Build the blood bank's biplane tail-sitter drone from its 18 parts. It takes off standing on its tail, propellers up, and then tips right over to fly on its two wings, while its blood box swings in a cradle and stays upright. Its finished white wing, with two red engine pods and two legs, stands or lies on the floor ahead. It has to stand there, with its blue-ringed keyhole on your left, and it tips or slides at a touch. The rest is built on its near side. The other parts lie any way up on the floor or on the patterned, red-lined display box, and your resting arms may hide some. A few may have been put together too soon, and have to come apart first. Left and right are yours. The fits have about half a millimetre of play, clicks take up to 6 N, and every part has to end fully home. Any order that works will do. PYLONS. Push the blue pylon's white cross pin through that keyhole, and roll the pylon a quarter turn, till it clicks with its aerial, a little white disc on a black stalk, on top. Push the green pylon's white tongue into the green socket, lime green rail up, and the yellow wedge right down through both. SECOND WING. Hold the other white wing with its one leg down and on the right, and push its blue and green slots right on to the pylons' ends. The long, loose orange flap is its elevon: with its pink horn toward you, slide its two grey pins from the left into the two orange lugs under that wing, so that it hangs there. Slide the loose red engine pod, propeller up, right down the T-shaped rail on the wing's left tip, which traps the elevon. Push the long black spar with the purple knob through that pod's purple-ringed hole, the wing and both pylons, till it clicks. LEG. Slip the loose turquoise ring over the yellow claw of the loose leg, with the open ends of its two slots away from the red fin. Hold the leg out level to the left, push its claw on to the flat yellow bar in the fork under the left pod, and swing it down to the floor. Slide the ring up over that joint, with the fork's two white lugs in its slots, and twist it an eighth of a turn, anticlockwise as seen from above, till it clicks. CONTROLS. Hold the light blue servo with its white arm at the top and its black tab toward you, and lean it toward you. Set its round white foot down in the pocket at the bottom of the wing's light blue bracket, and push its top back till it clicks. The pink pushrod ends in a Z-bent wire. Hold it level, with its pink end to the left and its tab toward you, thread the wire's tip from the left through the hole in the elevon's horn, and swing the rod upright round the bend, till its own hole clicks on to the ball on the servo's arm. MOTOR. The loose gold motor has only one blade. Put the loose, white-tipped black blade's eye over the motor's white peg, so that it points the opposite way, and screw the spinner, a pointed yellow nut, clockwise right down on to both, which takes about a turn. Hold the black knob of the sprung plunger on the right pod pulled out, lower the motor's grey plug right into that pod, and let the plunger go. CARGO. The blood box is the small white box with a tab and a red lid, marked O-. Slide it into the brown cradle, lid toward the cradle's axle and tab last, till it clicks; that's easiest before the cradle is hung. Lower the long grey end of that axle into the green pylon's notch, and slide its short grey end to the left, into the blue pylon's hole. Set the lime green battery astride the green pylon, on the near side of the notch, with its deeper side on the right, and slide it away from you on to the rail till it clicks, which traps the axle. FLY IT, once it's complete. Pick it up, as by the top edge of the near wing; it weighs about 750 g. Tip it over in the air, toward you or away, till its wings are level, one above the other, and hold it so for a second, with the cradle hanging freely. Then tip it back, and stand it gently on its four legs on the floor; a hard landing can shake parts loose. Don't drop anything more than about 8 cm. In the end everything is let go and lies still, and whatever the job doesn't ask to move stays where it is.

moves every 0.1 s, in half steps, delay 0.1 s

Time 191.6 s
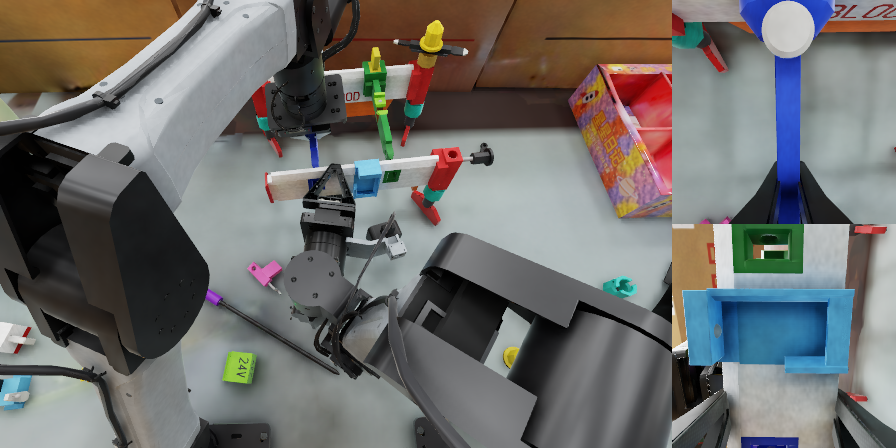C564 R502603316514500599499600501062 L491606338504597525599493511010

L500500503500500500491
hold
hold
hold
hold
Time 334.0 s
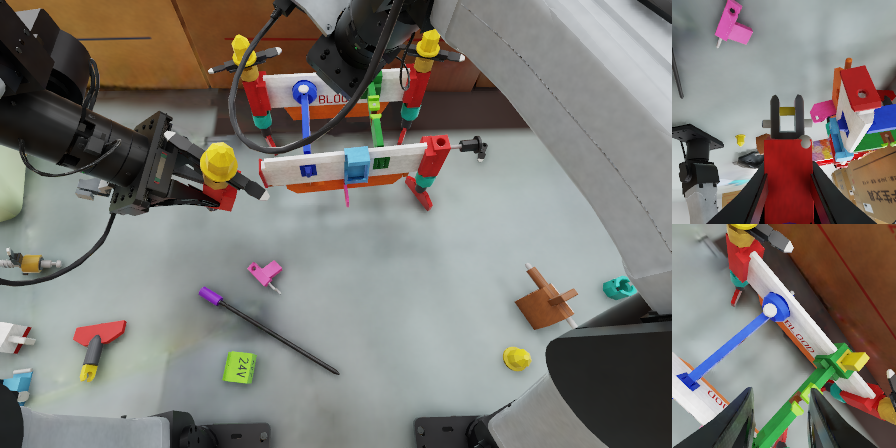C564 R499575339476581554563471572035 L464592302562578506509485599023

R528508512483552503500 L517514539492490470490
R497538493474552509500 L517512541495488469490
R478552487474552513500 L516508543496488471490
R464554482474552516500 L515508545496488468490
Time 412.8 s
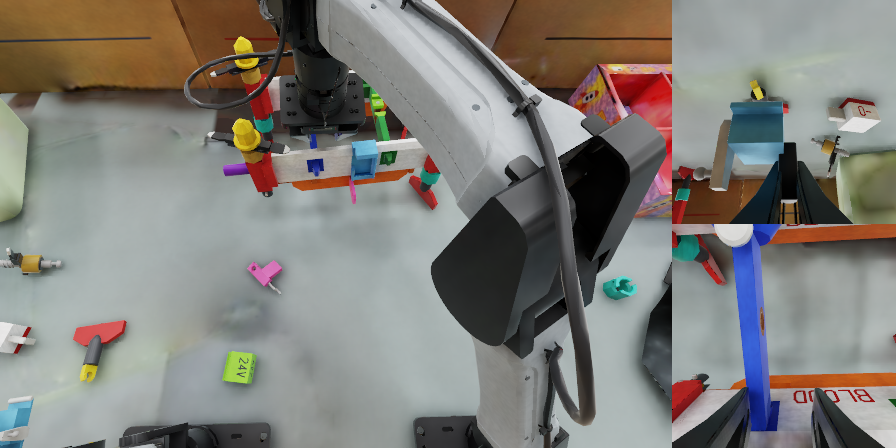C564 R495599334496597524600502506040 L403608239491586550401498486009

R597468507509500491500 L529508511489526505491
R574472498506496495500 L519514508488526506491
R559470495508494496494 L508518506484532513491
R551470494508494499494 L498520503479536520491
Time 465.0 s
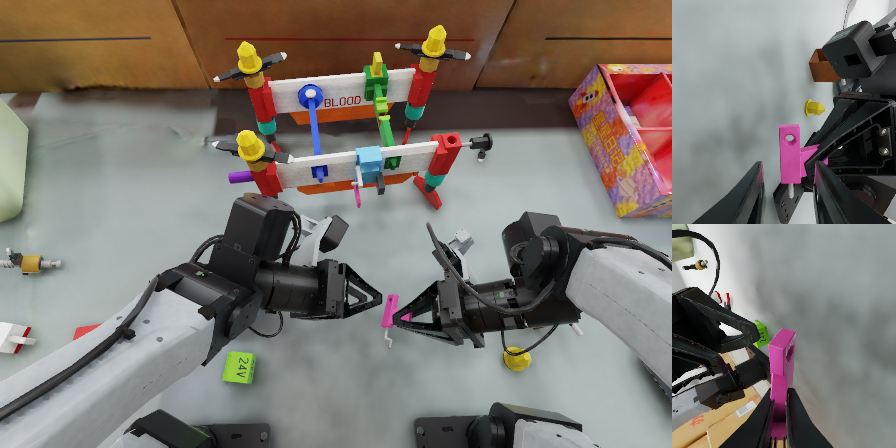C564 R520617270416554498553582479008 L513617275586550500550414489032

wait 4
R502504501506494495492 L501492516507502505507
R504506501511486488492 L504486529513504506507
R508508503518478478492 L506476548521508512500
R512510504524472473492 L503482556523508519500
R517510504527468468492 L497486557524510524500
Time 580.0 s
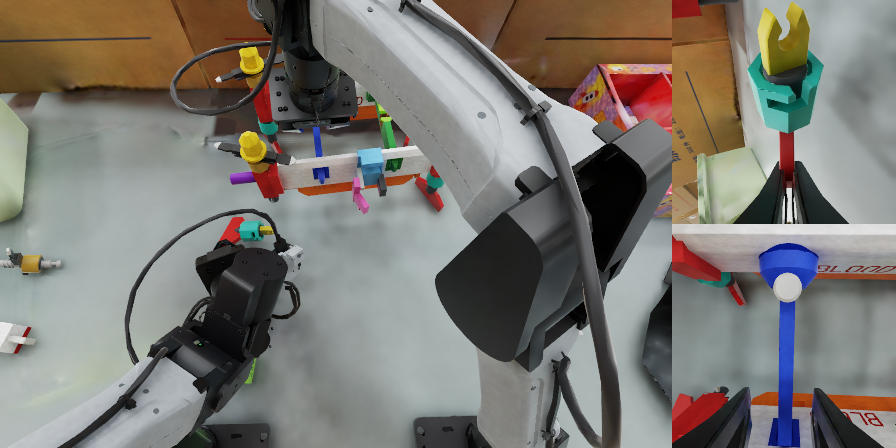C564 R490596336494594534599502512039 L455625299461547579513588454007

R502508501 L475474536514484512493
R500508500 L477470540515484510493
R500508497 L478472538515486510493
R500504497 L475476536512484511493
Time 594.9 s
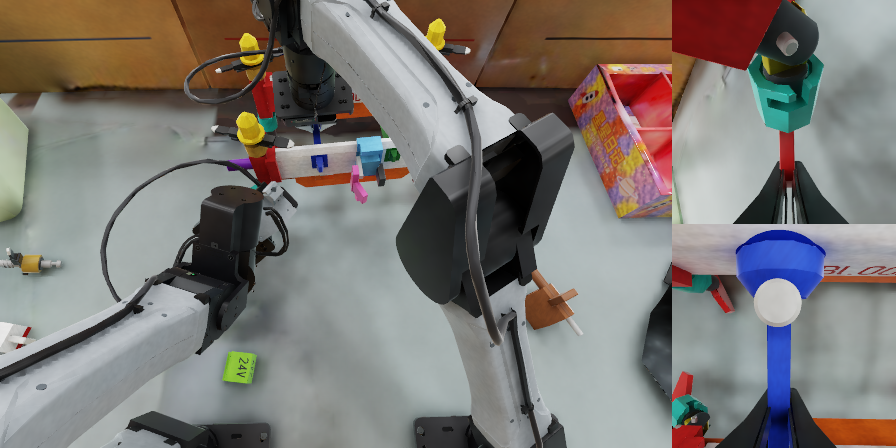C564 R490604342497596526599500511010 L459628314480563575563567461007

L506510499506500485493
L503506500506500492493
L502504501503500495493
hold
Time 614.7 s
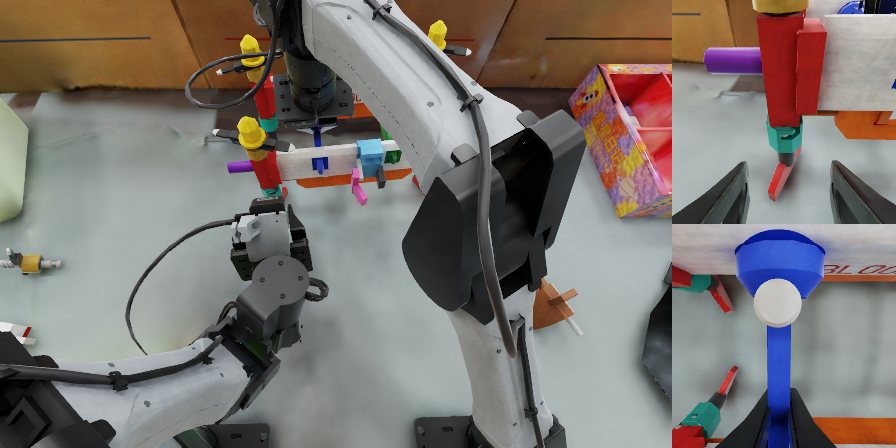C564 R490604342497596528599500510010 L475615309486523596599499515051

R501504484 L495506497
R501504484 L495506497
R503504485493500500490 L497506498
R502504487493500500490 L498504499
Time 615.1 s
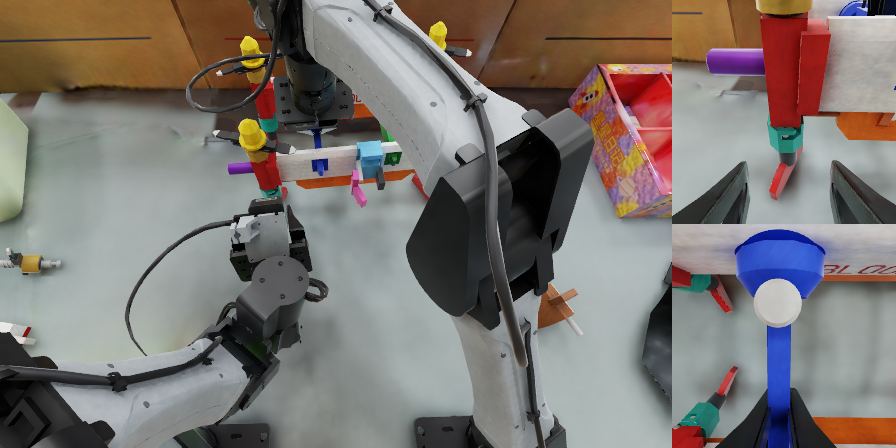C564 R490605342497596528599500510010 L475615309485524596599499515051

R503504485493500500490 L501504498
R500504486493500500490 L501504498
R500504486 L501504498
R502502487 L500504500
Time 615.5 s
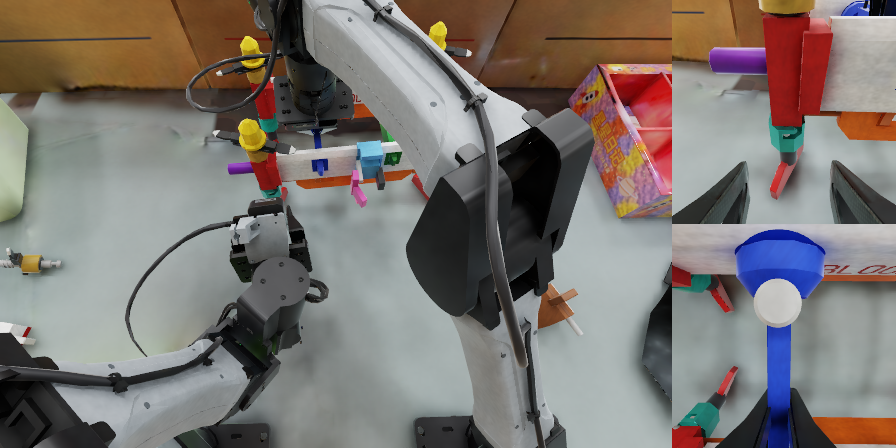C564 R490605342497596528599500510010 L475615309485524596599498516051

R501502488 L500504500
R500502490
R500502490
R500502490
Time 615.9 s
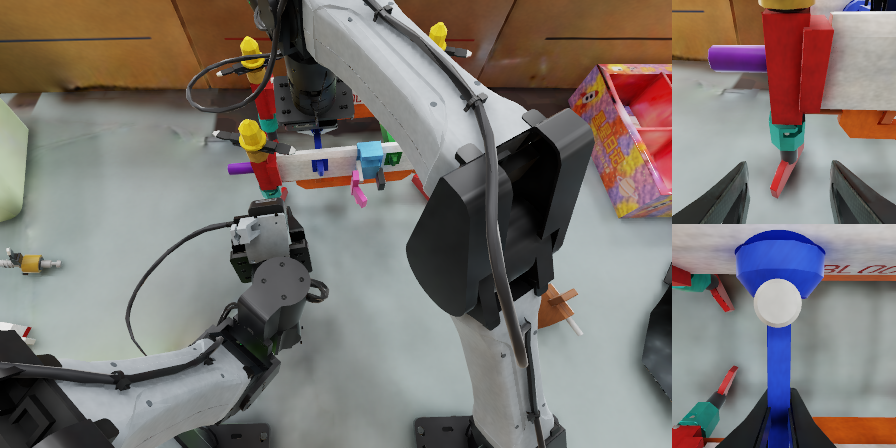C564 R490605341497596528599500510010 L475616309485524596599499516051

R500502490
R501502491
R501502491
R499502492
R500502493
R500502493
R500502493
R500502493
R500502493
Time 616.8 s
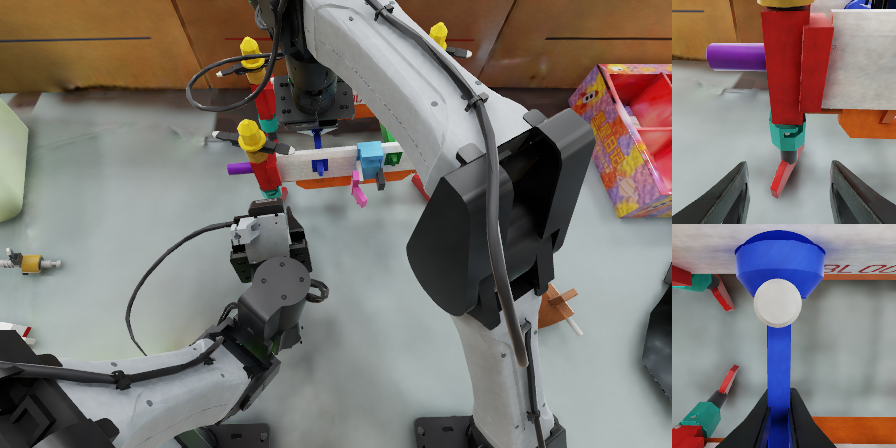C564 R490604341496596528599501510010 L475616309485524596599499516051

R500502493
R499502494
R499502494
R501502496
R501502496
R501502496
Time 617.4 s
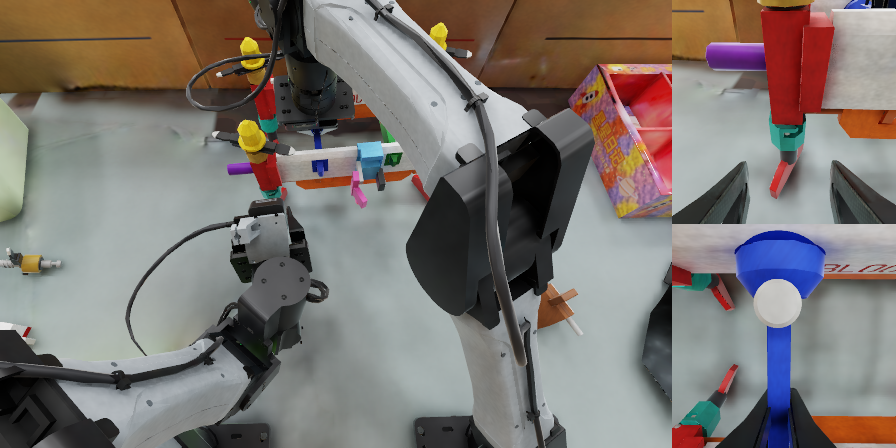C564 R490604341497596527599501510010 L475616309485524596599499516051

R501502496
R501502496
R501502496
R501502496
R501502496500500500530
R501502496500500500530
R503498507506500499523
R499480543522504500500
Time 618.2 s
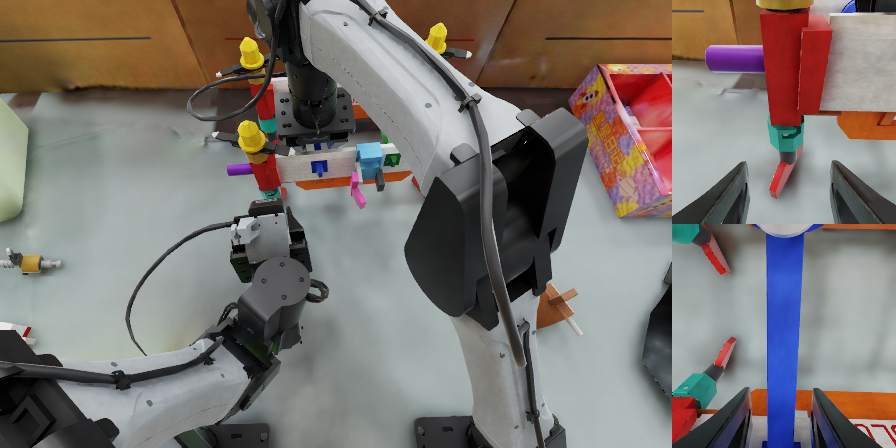C564 R491608334497599515599501512039 L475616309485524596599499516051

R499476553528504502500
R498476552526504501500
R497478547525504503500
R495478538519502504500
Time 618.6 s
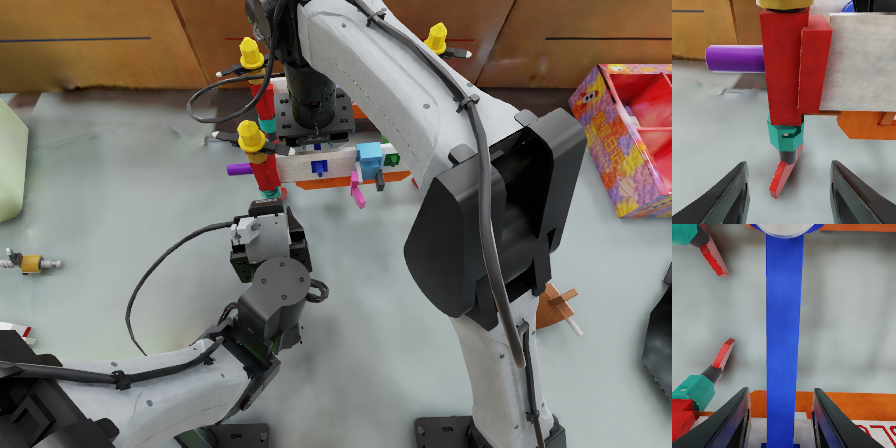C564 R491608335498598518599500512039 L475616309485524596599499516051

R492482529515502506500
R493484517509500504500
R496488509507500505500
R498490503
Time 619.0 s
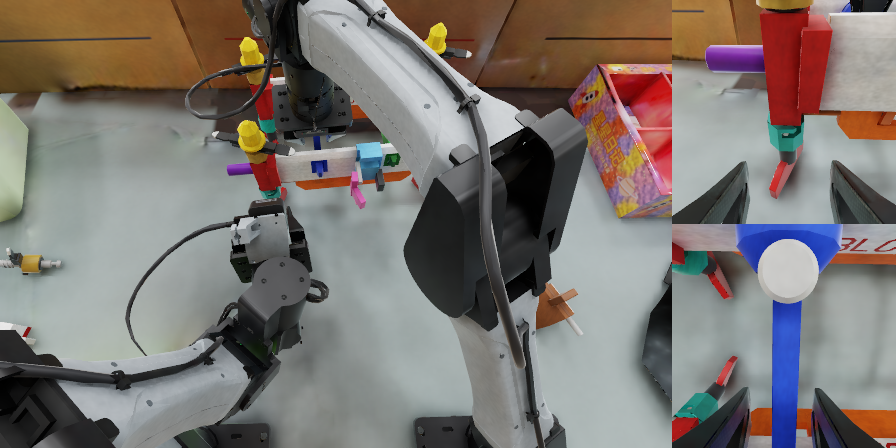C564 R490607339497597524599500511039 L475616309485524596599499516051

R500494500
R502494497
R503496495
R503496495
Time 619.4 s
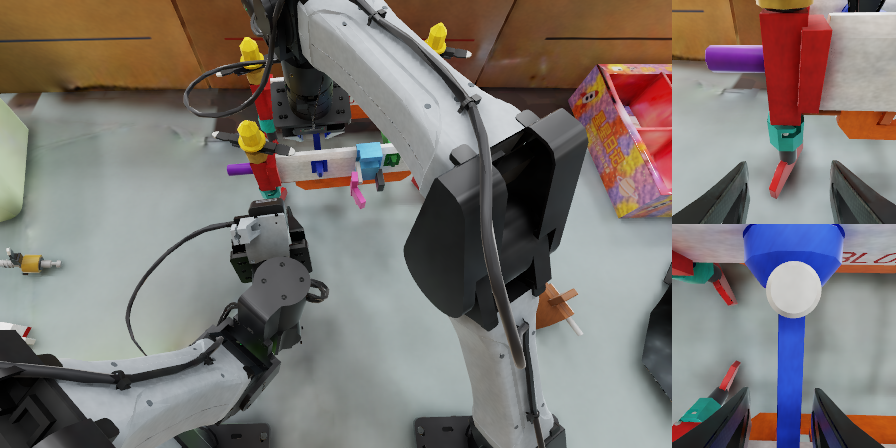C564 R489606340496597526599501511039 L475616309485524596599499516051

R503498495
R503500495
R502504494
R501506496
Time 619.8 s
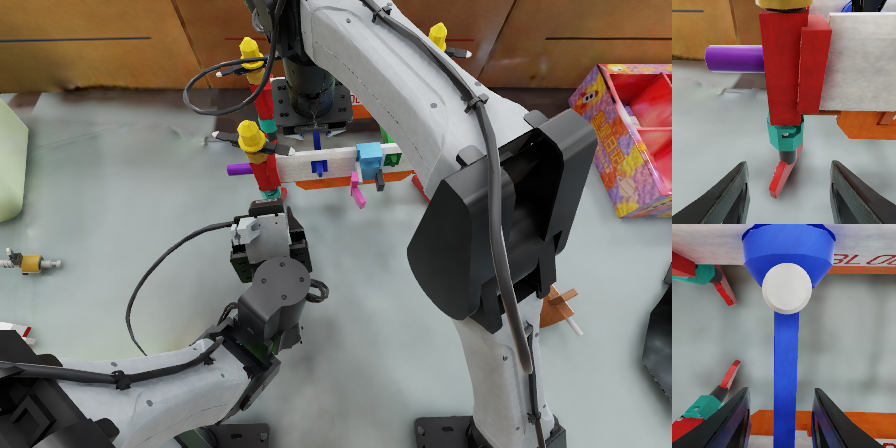C564 R490605340496596526599501511039 L475616309485524596599499516051

R498504496
hold
hold
hold
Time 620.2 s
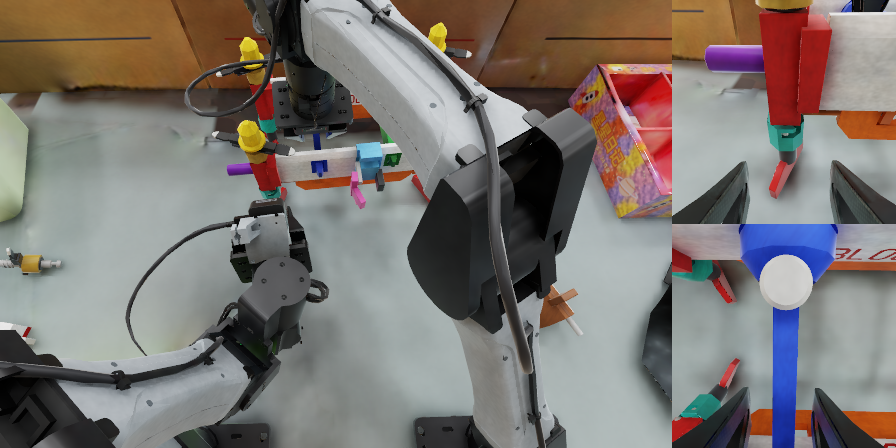C564 R490605339496597526599501511039 L475616309485524596599499516051

R501486496 L469504505497490500481
R503472492 L440508509496480499481
R502472494 L445506508497482500491
R501464496 L438506505496480499500
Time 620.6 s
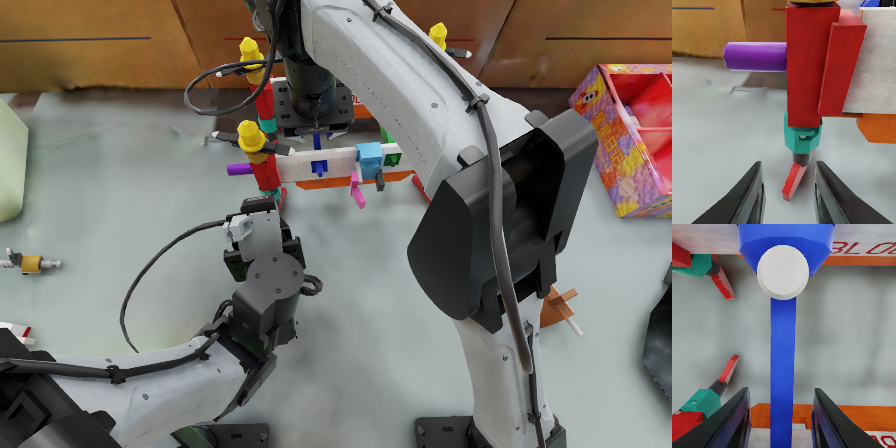C564 R490604338496597525599501511039 L470617310479525595598499522033

R501462491 L430506502496478499500
R501456491 L410508503494472498500
R511458488501504498500 L406508498495472497500
R520468485500506497500 L410508493495472497500
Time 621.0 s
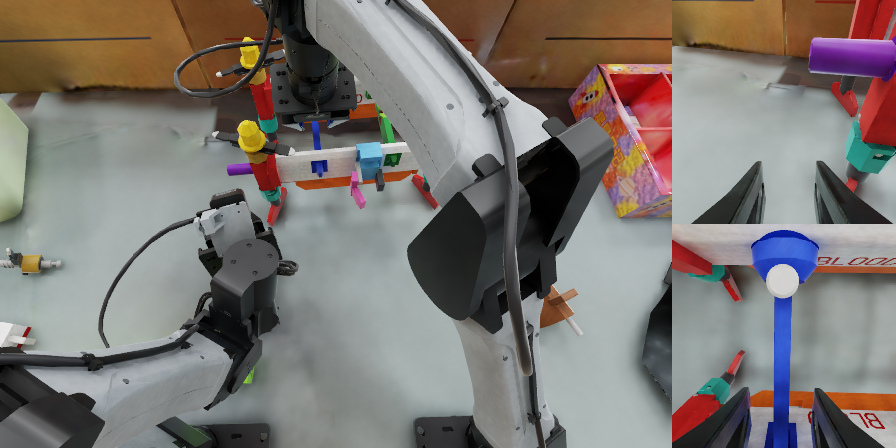C564 R490596338495596527599502511039 L458618311467528590594500535033

R529474483497510493500 L412510490495472497500
R550470484503520492500 L414508487495472494500
R572464484509530491500 L413508481495472494500
R589466484510536490500 L414508479496472495500
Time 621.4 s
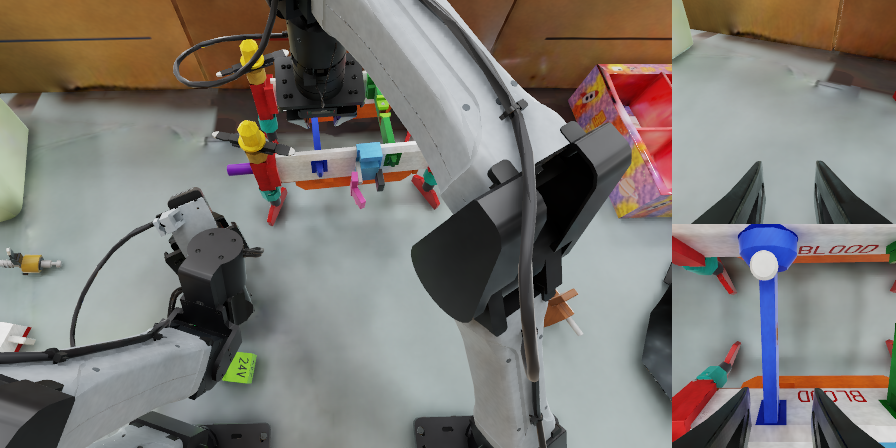C564 R495593335498597525600500507039 L443620310453531582587500550033

R591470485514538490500 L416510473496470495500
R587480487515538489500 L417514469495470494500
R585490484515538489500 L418512464495470494500
R580492483517538490500 L419510458495470494500
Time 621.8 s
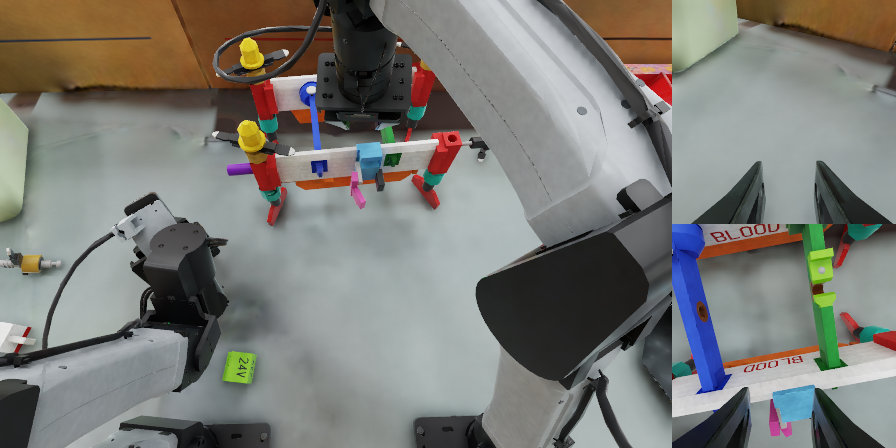C564 R508589330506596527600496491039 L430621307441534574578500562033

R583492480518538488500 L423510456495470494500
R583492480518538488500 L426512453496472492500
R580496476521538488493 L429514448496472492500
R583502472519538487493 L433512446497472493500
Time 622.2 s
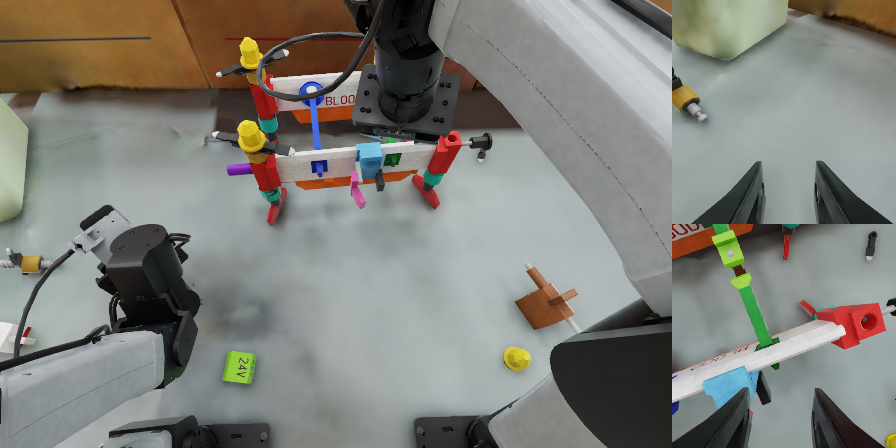C564 R522587323516594531596493472038 L414623299429538560564500576033

R582504470519538487500 L437510446497472493500
R558500487517528490500 L458506463499480494500
R557504484517528490500 L460506460499480494500
R560510476517530490500 L458506456499478494500
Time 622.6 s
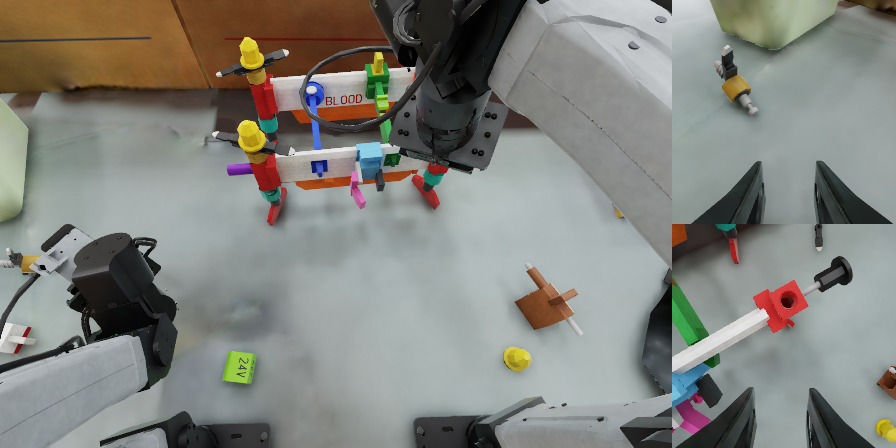C564 R534588316525591533590491457033 L405625291423542548553500585033

R574518461516534487500 L445506442499472494500
R559508475515528489500 L460504455501478496500
R556510476515526489500 L464504453499480494500
R558516472516528487500 L463506448500478493500
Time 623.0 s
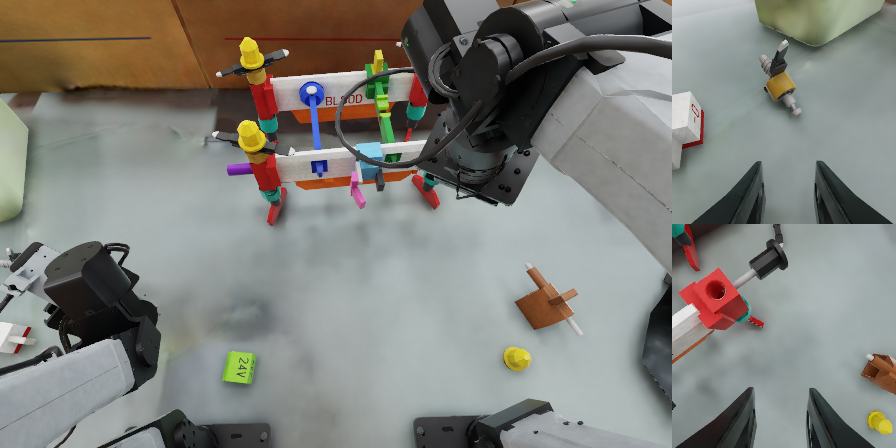C564 R543590309532589534583491445033 L397626284418544537541500591033

R569526458515532486500 L455508435500472493500
R555514470515526489500 L469508449499480494500
R554514472518526488500 L476512454499482494500
R555522467516528487500 L479516453501482496500
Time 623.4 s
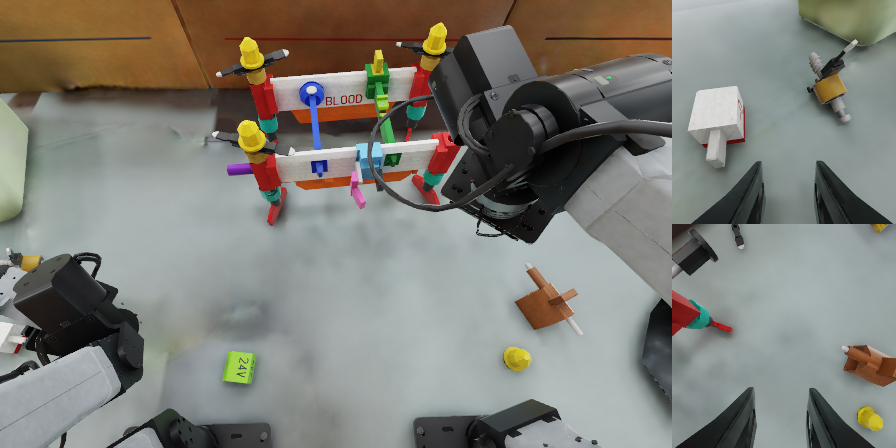C564 R551593301539586534576492435033 L391628275416547526530500596033

R564532454516532484500 L474520443501478496500
R551520469515526486500 L481518457501482496500
R549520468516526487500 L485508470504486498500
R551526465518526485500 L488500479506490502500
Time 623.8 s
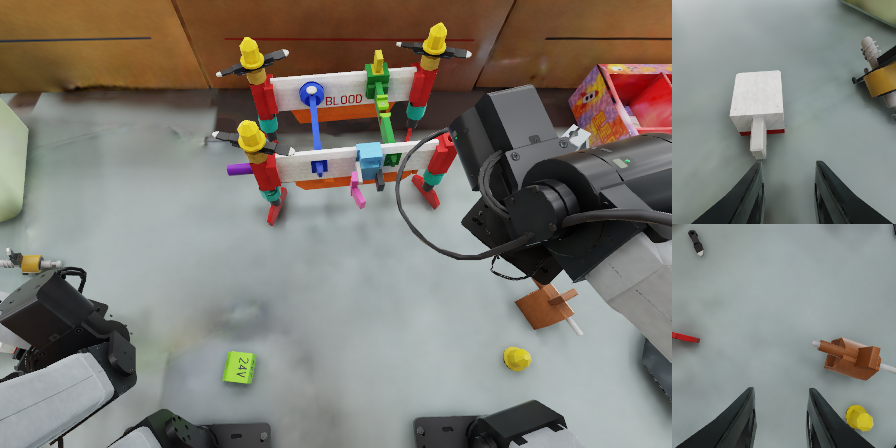C564 R559598293545583534567493426033 L388632267415551517520501598033

R559536451516530484500 L486502475504488501500
R548524466513524485500 L489502480504490501500
R545522470515524486500 L492498490504494501500
R541524473515522486500 L495494497505496503500
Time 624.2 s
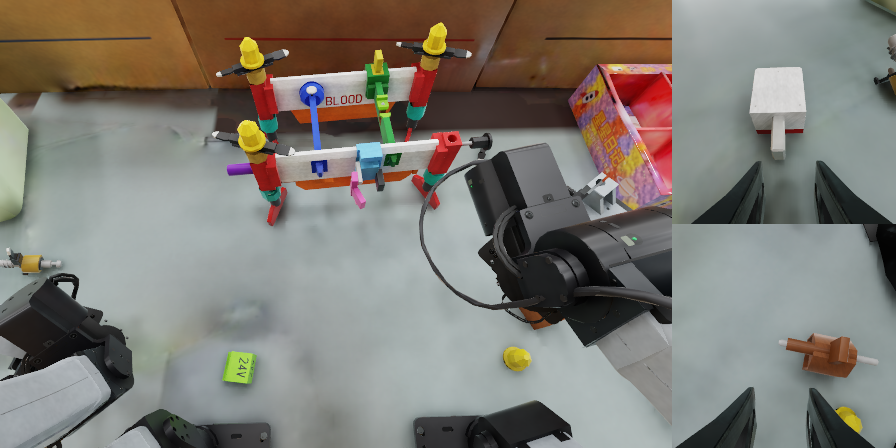C564 R566603285552579533558496419033 L386633264415551513515501599033

R542528468513522485500 L495494497
R537522472512520486500 L495494497
R533514481511518488500 L495494497
R528508488508514489500 L495494497
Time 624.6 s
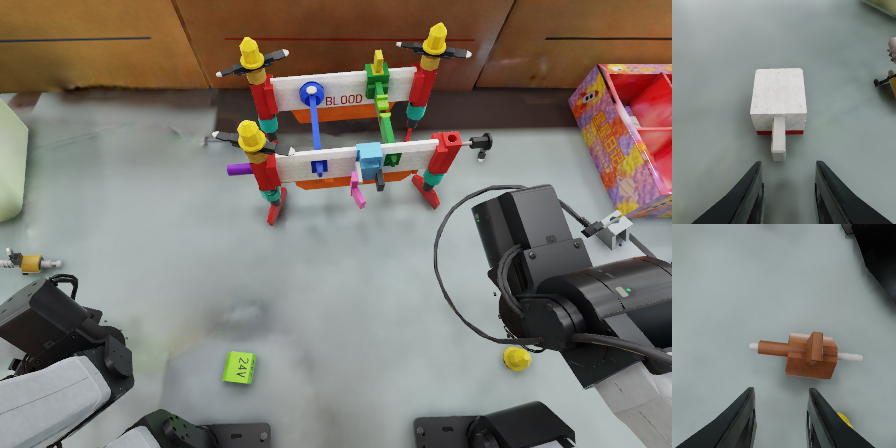C564 R570608279557576532551499414033 L386633264415551513515500599033

R524506490506512487500 L497496498
R521508490505510489500
R521508490504510488500
R520508489504510488500
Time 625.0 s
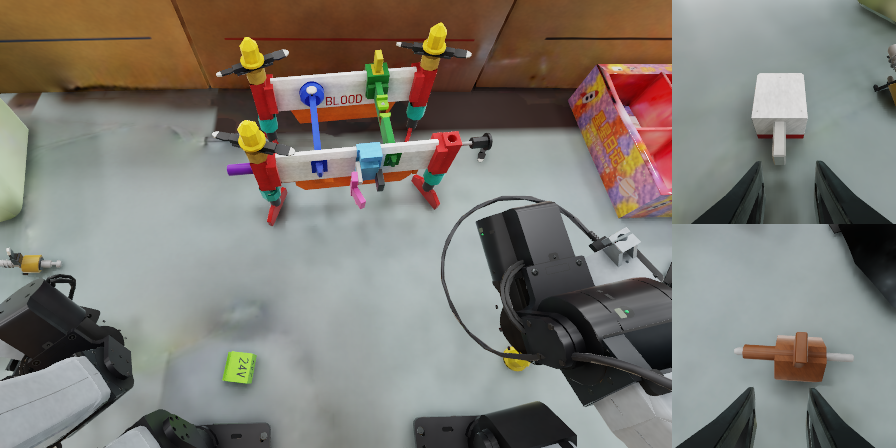C564 R572610277559574532547501412033 L386632264414550513514498599033

R520506492504510488500
R520506489504510488500
R517504493502508490500
R515500496502508490500
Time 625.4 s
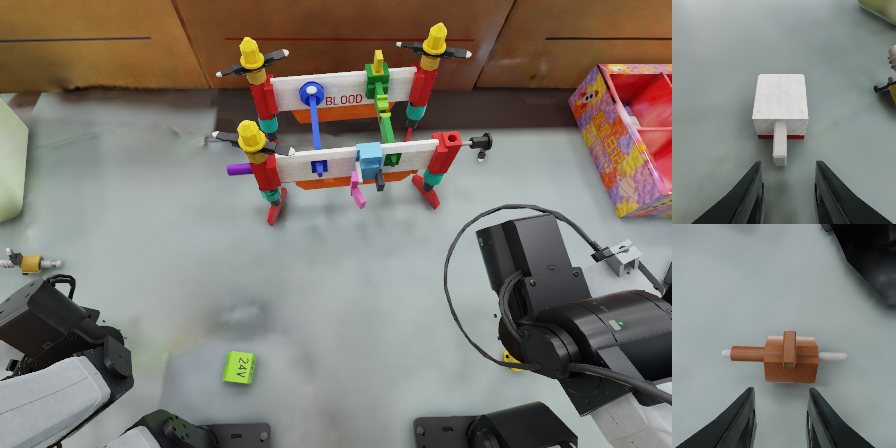C564 R574612275561573531545502410033 L385632264414550513514498599033

R514498500501506491500
R514498500501506491500
R513498499500504490500
R511498498499504492500
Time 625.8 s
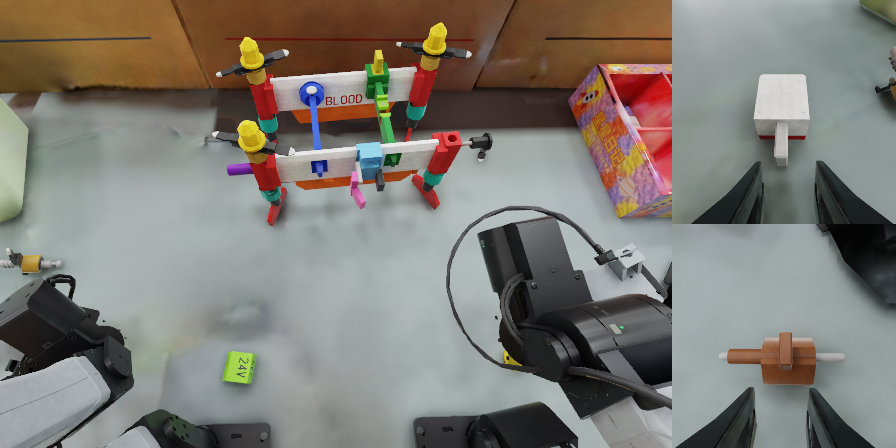C564 R574612275561572531543503410033 L385632264414550513514499599033

R510498500499502492500
R507498500
R504498501
hold
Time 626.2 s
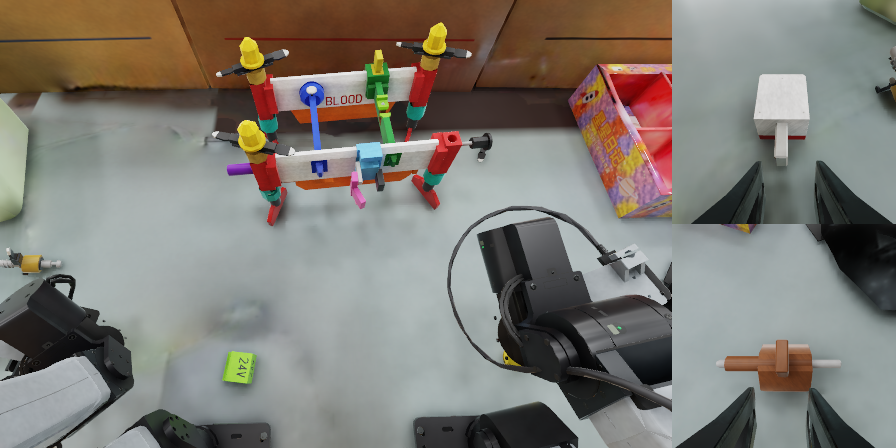C564 R575611275564570531542502409033 L385632264414550513514499599033

hold
hold
hold
R508514506 L487510498498502499500
R521524512496500499500 L472520495498504499500
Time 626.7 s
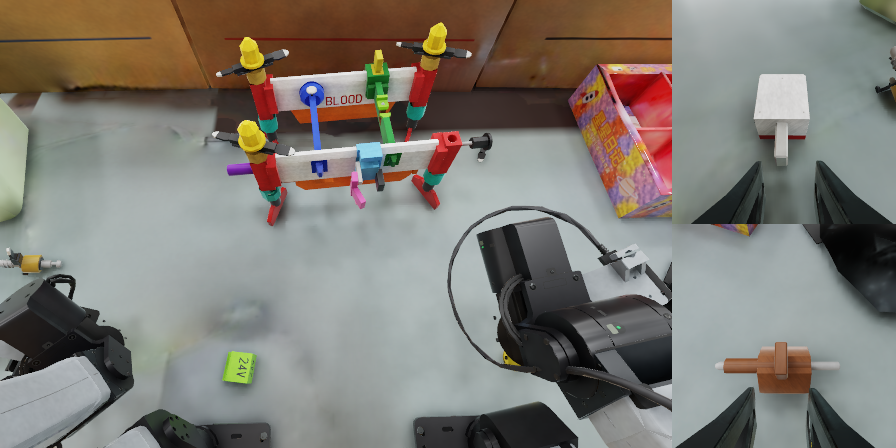C564 R576611275565570531542502409033 L385632264414550512513499599033

R526532516 L463522501
R520528521499494502500 L461508517502510504500
R512524525502490504500 L461492531507512507500
R503516524502490504500 L467486530509510509500
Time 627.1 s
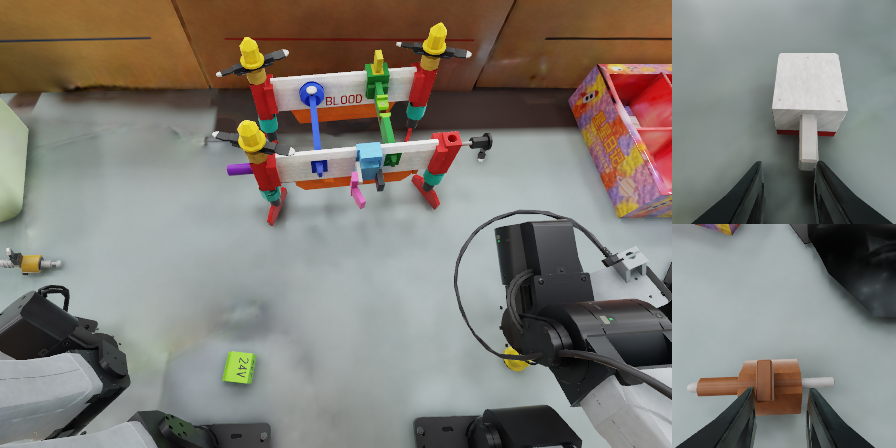C564 R581616275568569526538498408033 L382638260416553509512502599033

R501512523504490505500 L477486526507508507500
R500512522504490505500 L485486521505508506500
R501516516501492506500 L487486518504508505500
R500518517501492506500 L489486516504506505500
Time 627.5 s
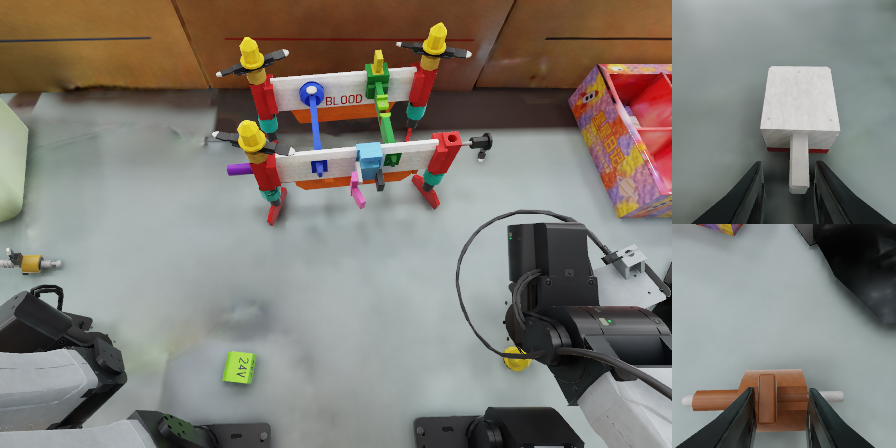C564 R583618276568568527539498408033 L380638262415552511513501599033

R502516518501494506500 L490488515502506504500
R500514517503494507500 L491490513
R496508517503494507500 L494494508
R492506514504492505500 L498498503
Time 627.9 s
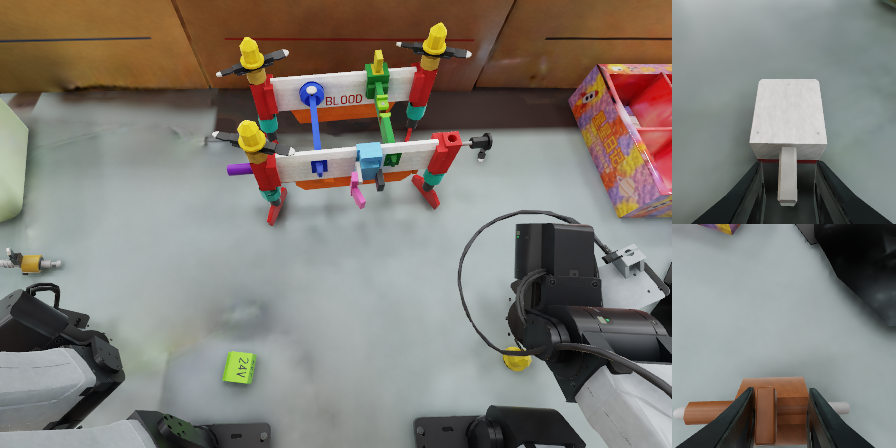C564 R585620277568569527539498408033 L378637264415550513515500599033

R492504511504492505486 L500500500500500500487
R491504509504494505486 L500500500501500498487
R491502509503494507493 L501500498501498498493
R494502508502496504500
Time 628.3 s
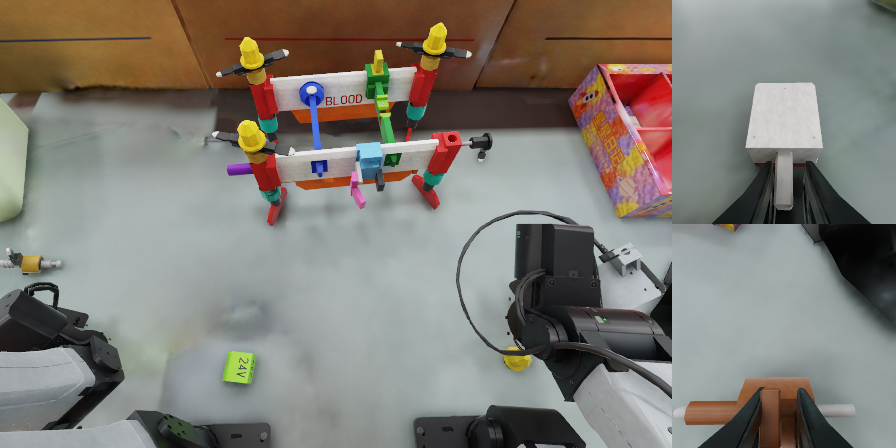C564 R584620278567569528541498409020 L378636264415550514516499599020

R495500507
R498500503
R499500502500500500489 L500500500500500500489
R499500502500500500489 L500498500502500501489
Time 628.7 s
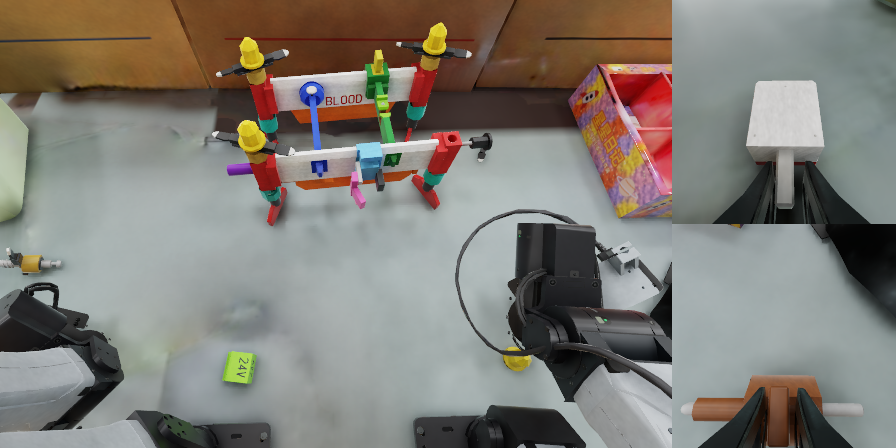C564 R584621279565570530542499409017 L378637264415551514516500599017

R500500500500500500494 L500498500502500501495
hold
hold
hold
R500500500500500500490 L500498500502500501491
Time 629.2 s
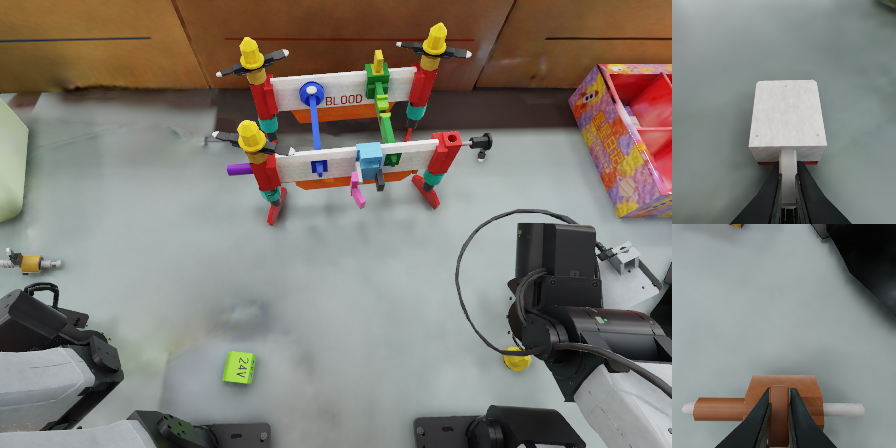C564 R584621279565570530542500409010 L378637264415551514516500599009

R500500500500500500490 L500498500502500501491
R500500500500500500491 L500498500502500501491
hold
hold
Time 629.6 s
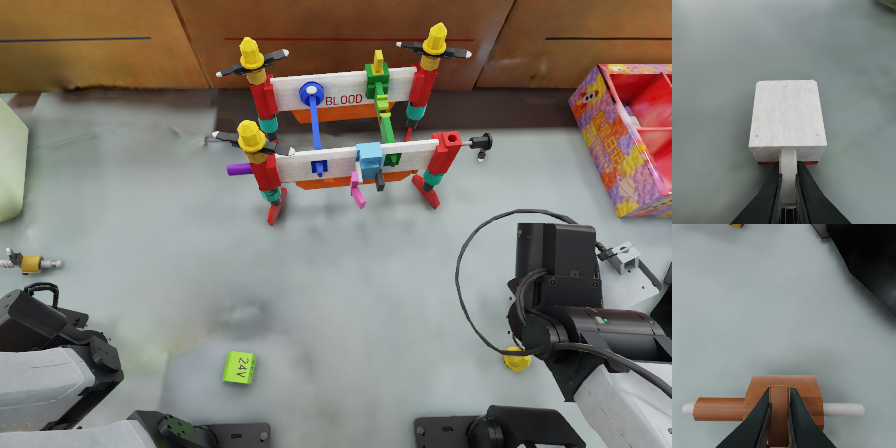C564 R584621279565570530542500409010 L378637264415550514516499599009

hold
hold
hold
hold
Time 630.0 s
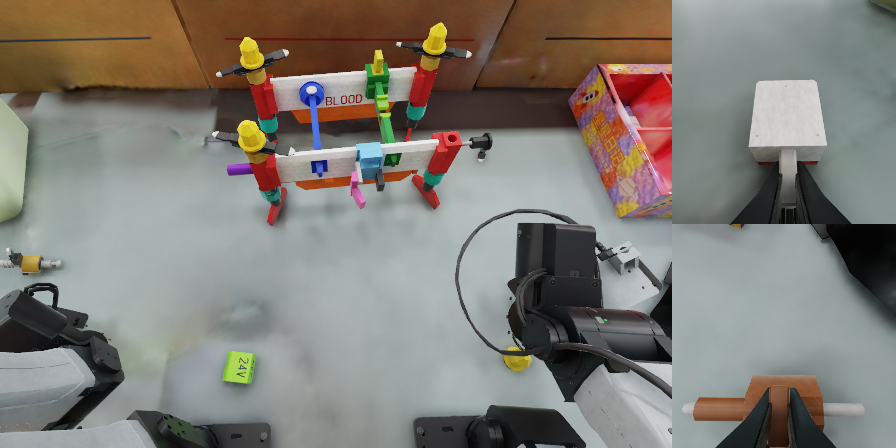C564 R584621279565570530542500409010 L378636264415550514516499599009

hold
R500492500 L500496500
R500486500 L500492500
R500468500 L500486500
R499452502 L501484498
R473456521510490510491 L501484498
R448474532518480520491 L501484498
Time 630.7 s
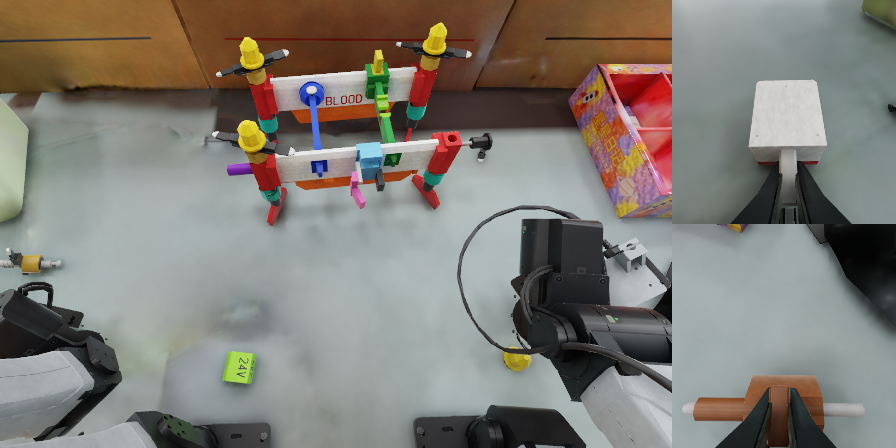C564 R583617279565570530542500409010 L378633264414548515516498599009

R429492536521474529491 L505488506499502492492
R422496538523472533491 L507490515498506489492
R420496537524474536491 L512496525500510483492
R417496535524472536491 L516504533499512480492
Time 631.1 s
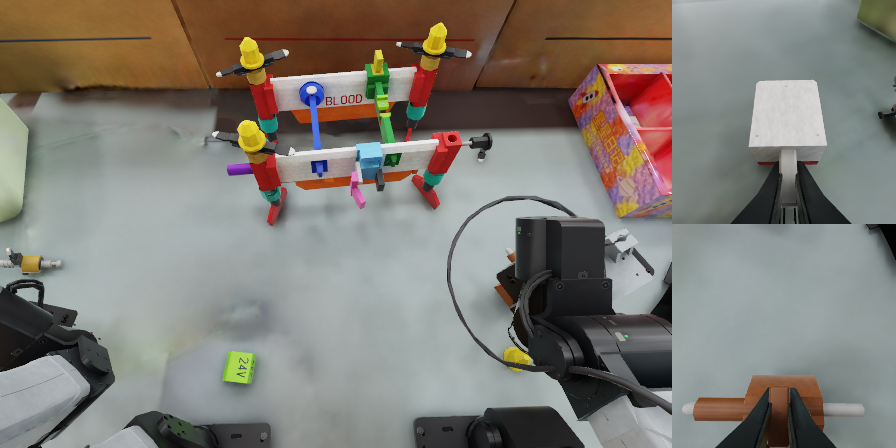C564 R574615284551574545554514417010 L379630265414549516517496599009

R411494533522472538491 L520508534502512477492
R408494531522470538491 L526512536500514476492
R405490524521470539491 L529508535502514477492
R403488520520468541491 L529504535502514477492
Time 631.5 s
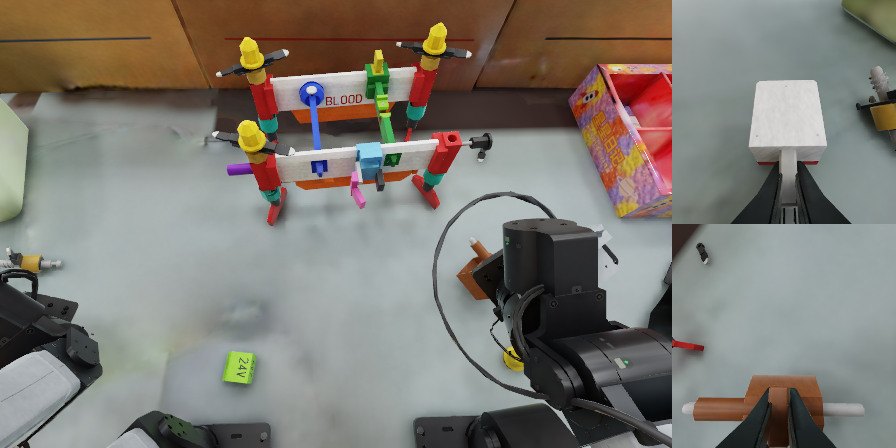C564 R561614288530575559563531429010 L381629269420556522521493597009

R403484517519468543491 L531502532503514475492
R402484515517468541491 L533500530503512475492
R411490523514472536491 L537498528503512475492
R419494532513476531491 L539498527501512474492
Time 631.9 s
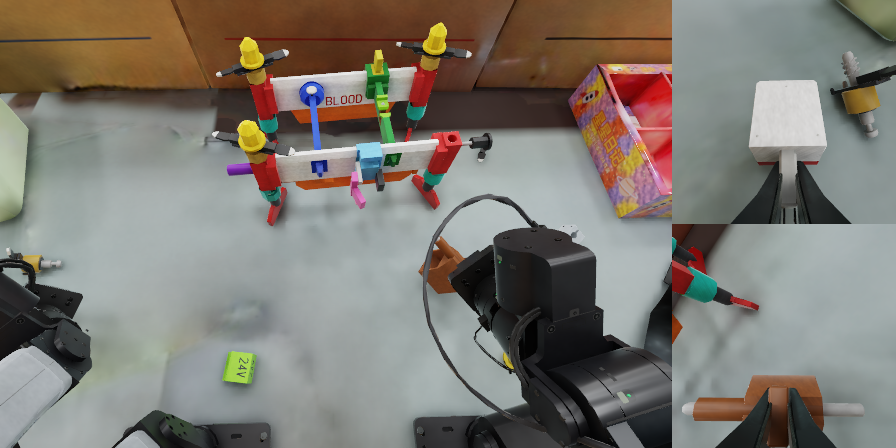C564 R549612289508573568566547442010 L384629272426561527525488596009

R429500538511480527491 L542496524501512474492
R431500540512480525491 L543494523501512474492
R431494540513480526491 L547492520499512473492
R429490538516480526491 L549492517499512473492
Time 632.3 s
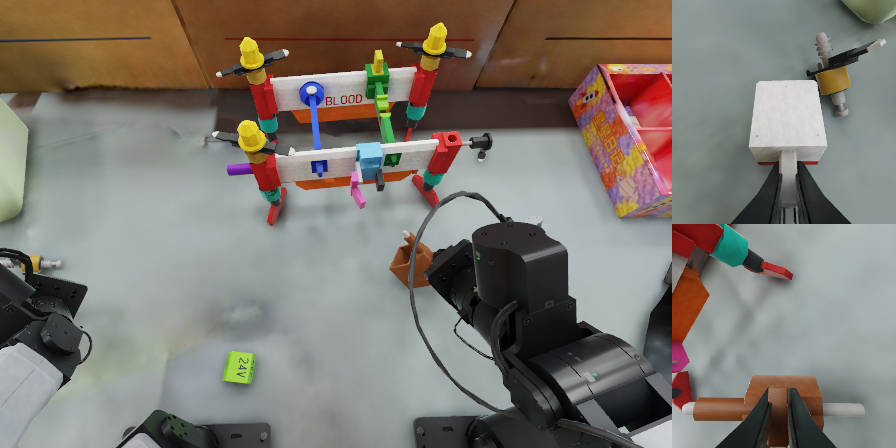C564 R537615293490572569567556451010 L389627276435569533529482594009

R429488536518480527491 L551490514499510473492
R431488532516480526491 L552492509499510473492
R447484527514486522491 L540494506498508479492
R451480524512486521491 L538494505497506481492
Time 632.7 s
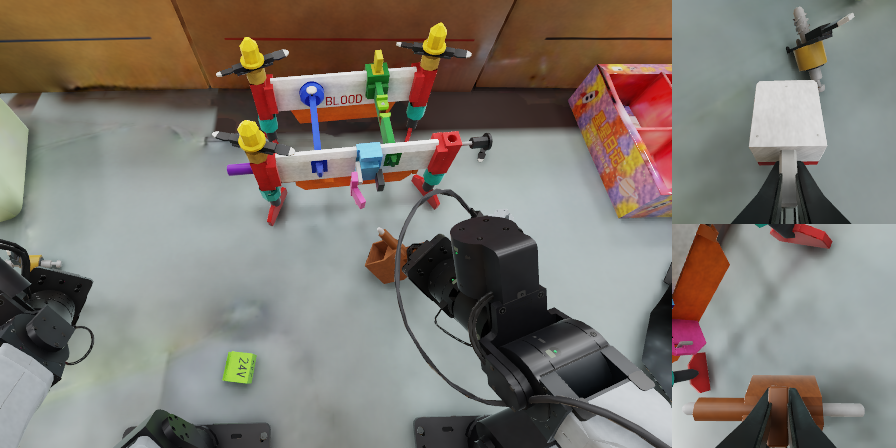C564 R530617295478570568566562458010 L395626278443574537530477593009

R453480521513486519491 L535492505498506482492
R456488518510486517491 L534486507499506484492
R465488512510490514491 L525486506499506487492
R469486513510492514491 L527490507498506486492
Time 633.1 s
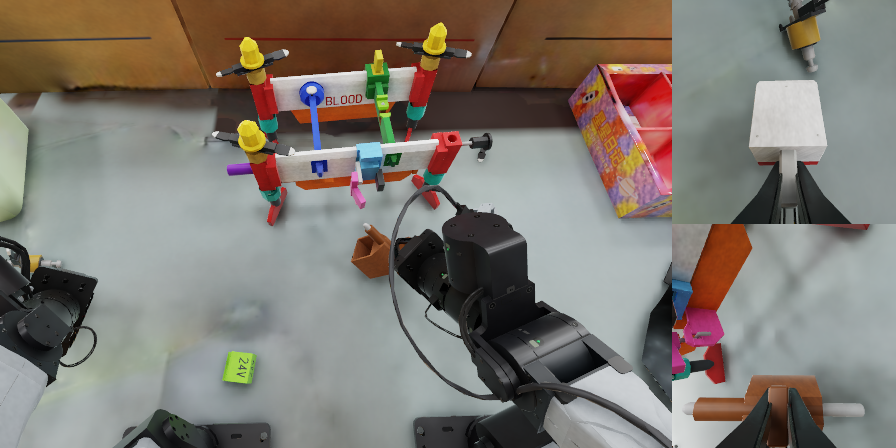C564 R524617298469566568564567464010 L399625278451578538530474592009

R472486509508492513491 L527494507498506486492
R472488509508492513491 L528492509499506484492
R473490508506492512491 L528492509499506484492
R473490508506492512491 L526490511499506484492
